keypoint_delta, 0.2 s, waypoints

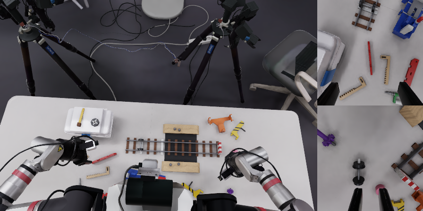R 370 1236 160, -3 100 3, -60 -4 80, 22. L -356 1145 208, 37 92 9, 28 -2 -96, 87. Camera 1358, -1 93 37, 100 1 0

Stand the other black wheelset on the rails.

R530545492507499490506501500 L500500500
